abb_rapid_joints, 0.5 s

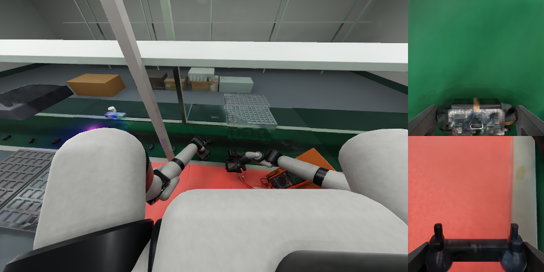R joints -11 54 -42 -104 3 2 -49, 406 -79 83, 0 72 -69, 100 1 1, 64. L joints -11 11 -30 -81 -15 55 -32, 530 62 9, 24 -26 -94, -72 -69 0, 55. Torso joints 699. Base. Camera 62 61 694, 69 0 -72, 0 -100 0
T_ROB_R: MoveAbsJ [-10.8,53.7,-41.9,-104.1,3.4,2.0,-48.7], vmax, fine, tool0;
T_ROB_R: g_MoveTo 63.5;
T_ROB_L: MoveAbsJ [-10.9,10.8,-30.4,-81.0,-14.7,55.4,-32.2], vmax, fine, tool0;
T_ROB_L: g_MoveTo 55.2;
Set_torso [699.4];
Set_base [0.0,0.0,0.0];

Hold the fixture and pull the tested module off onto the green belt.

T_ROB_R: g_MoveTo 22.8;
T_ROB_L: g_MoveTo 71.6;
